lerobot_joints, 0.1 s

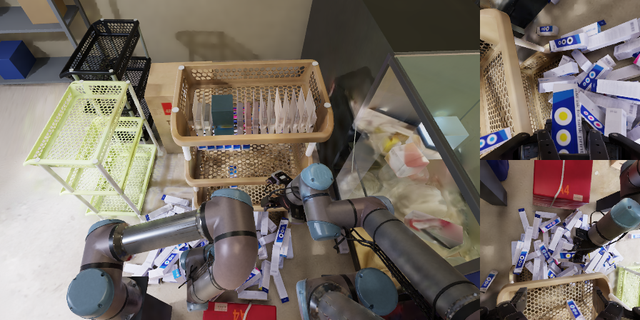R joints 97 -111 145 -133 -76 10, 284 -152 118, 12 25 -96, 0 97 25, 88. L joints 6 -18 131 -222 -57 -149, 320 0 -225, 57 -21 -79, -75 24 -61, 41. Camera -114 -22 1028, 56 0 -83, -1 -100 -1
{"right_j1.pos": 97.5, "right_j2.pos": -110.9, "right_j3.pos": 144.9, "right_j4.pos": -132.6, "right_j5.pos": -76.4, "right_j6.pos": 9.6, "right_grip.pos": 100, "left_j1.pos": 5.8, "left_j2.pos": -18.0, "left_j3.pos": 131.1, "left_j4.pos": -222.0, "left_j5.pos": -57.0, "left_j6.pos": -149.1, "left_grip.pos": 47}

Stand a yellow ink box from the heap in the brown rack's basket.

{"right_j1.pos": 97.5, "right_j2.pos": -110.9, "right_j3.pos": 144.9, "right_j4.pos": -132.6, "right_j5.pos": -76.4, "right_j6.pos": 9.6, "right_grip.pos": 100, "left_j1.pos": 7.9, "left_j2.pos": -32.1, "left_j3.pos": 129.4, "left_j4.pos": -203.2, "left_j5.pos": -48.5, "left_j6.pos": -130.1, "left_grip.pos": 1}
